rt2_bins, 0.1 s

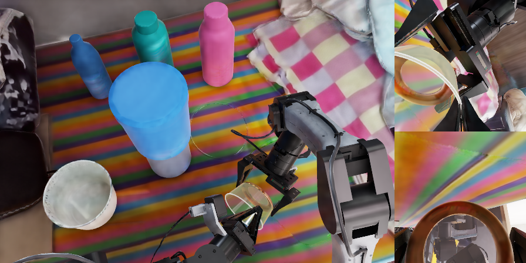R 257 -74 80, -55 44 -71, -64 -77 2, 98. L 206 -65 134, 75 -64 -17, -22 -48 85, 4. Camera 1 0 880, 47 8 -88, 3 -100 -7

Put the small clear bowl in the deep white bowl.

0 134 125 130 129 125 129 0 128 128 128 128 128 128 255
